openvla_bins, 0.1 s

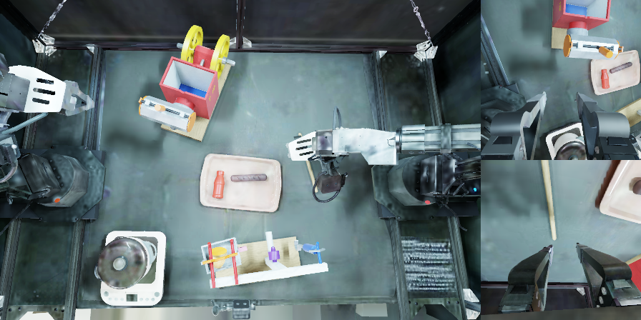R 172 -44 810, -11 0 99, -97 19 -11, 33. L -288 -103 540, 25 9 96, 94 21 -27, 33. Camera 850, 4 -22 -97

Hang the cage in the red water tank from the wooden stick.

130 127 129 130 128 128 129 128 128 128 128 128 128 139
